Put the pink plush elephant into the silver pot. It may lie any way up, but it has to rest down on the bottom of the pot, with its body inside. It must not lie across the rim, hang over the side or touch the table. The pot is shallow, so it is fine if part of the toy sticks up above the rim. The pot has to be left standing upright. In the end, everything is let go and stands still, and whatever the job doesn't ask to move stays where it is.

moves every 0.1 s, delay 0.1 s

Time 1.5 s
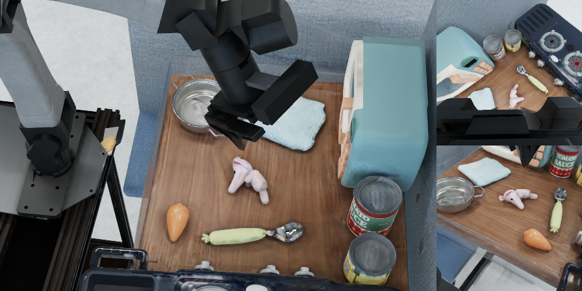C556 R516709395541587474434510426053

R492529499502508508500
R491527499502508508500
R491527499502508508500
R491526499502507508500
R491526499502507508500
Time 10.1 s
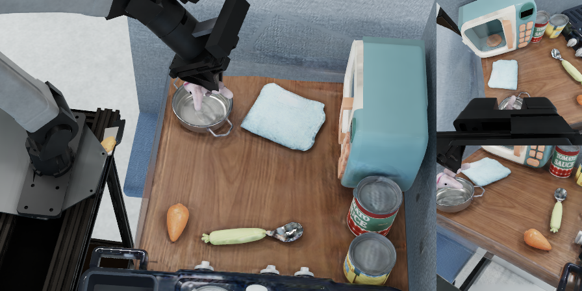C556 R502719425563576488467513406011

hold
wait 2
R497510501498499504500
R495518502496499507500
R493524502495499509500
R493525501495500509500
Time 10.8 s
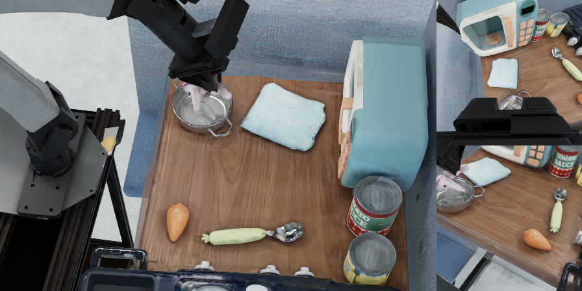C556 R501721426562578487467511406011

R495517500496501507500
R497514499497501506500
R498513499497500505500
R498513499497500505500
R498513499497500505500
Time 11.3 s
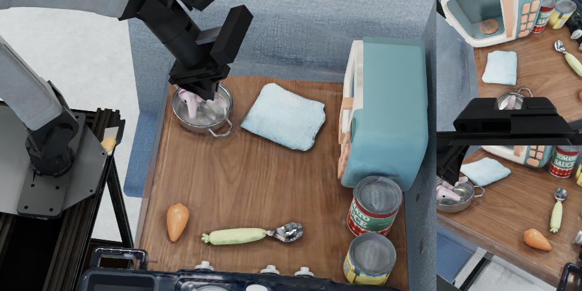C556 R500727426556581484466505406011

R498513499497500505500
R498513500497500505500
R499511500498500504500
R499508500498500503500
R499506500
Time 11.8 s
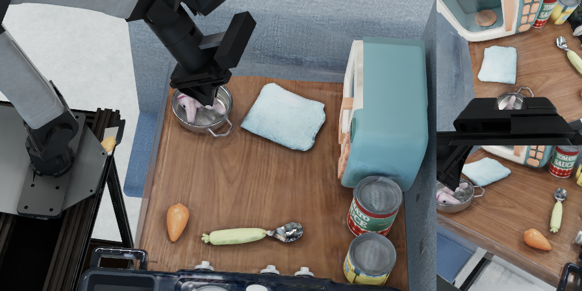C556 R499730426553583482466501406011

R499505500
R499505500
R499505500
R499505500
R500503500
hold
